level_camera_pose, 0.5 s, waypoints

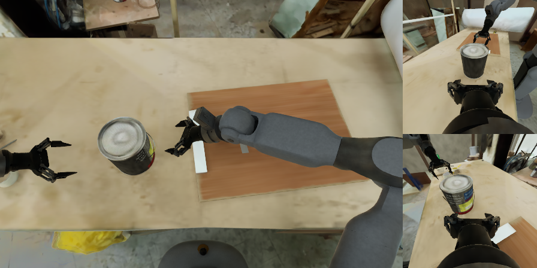R -105 787 342, -71 69 17, 30 7 95, 102. L -417 767 259, 68 67 29, 38 2 -93, 102. Camera 912, 1 91 42, 100 -1 0
R474697335429569517530507595102 L396692315568567529538502407102

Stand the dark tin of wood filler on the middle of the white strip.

R468696334423564501504503600102 L403694322570569517523501403102
